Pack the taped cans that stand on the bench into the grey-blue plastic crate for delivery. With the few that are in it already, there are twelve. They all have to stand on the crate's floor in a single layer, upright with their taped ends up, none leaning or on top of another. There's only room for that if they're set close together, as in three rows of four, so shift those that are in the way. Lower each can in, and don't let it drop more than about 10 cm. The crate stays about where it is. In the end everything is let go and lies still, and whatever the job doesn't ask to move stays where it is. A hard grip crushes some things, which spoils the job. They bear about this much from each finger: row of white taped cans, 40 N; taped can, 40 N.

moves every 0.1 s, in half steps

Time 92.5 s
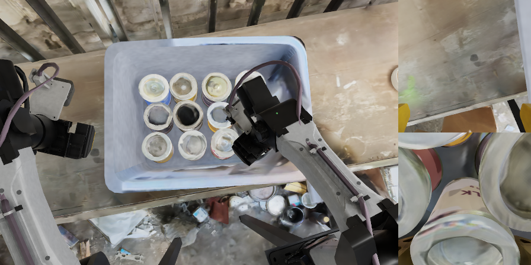C579 R534706282498600502574500567068 L431663281492598518597511481094

R501504496
R501502498
hold
R500500500500500500514
R498500501500500500510
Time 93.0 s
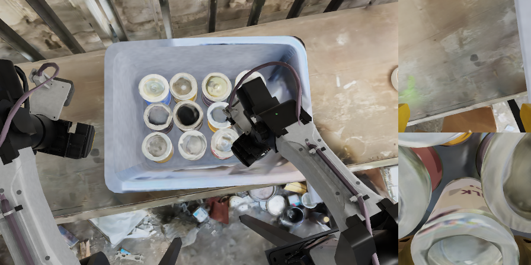C579 R534707282498600502574500567076 L431663281492598518597511481094

R497482505502500501505
R497464510
R499420512506502502500
R496382522509502504500
R502356523513506505512
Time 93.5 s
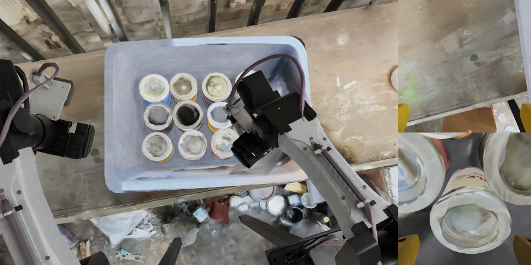C579 R534697281500600498574502567082 L431663281492598518597511481094

R508344523515510506512
R534350519513514505509
R559362518513516505500
R580398517514518504500
R585426516515512504500
